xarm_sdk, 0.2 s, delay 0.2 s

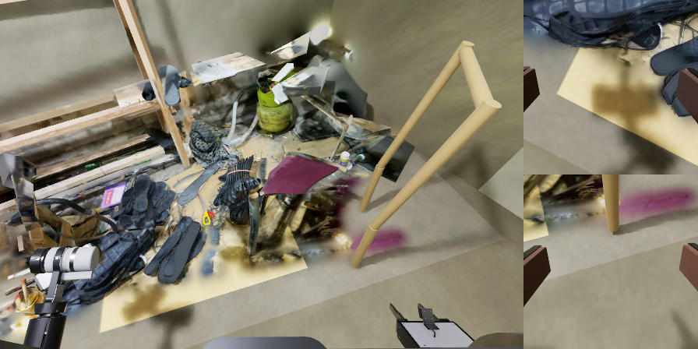R 319 -411 365, 74 -1 -68, -1 -100 0, 74. L 446 576 345, 27 26 -93, 68 -73 0, 74. Base. Camera 137 -1 1160, 66 0 -75, -1 -100 -1
right.set_servo_cartesian([319.4, -410.9, 364.5, 179.8, -47.3, -0.4])
right.set_gripper_position(850)
left.set_servo_cartesian([446.3, 575.8, 344.5, -179.8, -22.1, 42.9])
left.set_gripper_position(850)
base.move(0.0, 0.0, 0.0)

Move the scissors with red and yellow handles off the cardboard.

right.set_servo_cartesian([319.6, -410.7, 364.7, 179.8, -47.4, -0.4])
left.set_servo_cartesian([446.4, 575.9, 344.6, -179.8, -22.1, 42.8])
base.move(20.0, 5.9, -2.2)
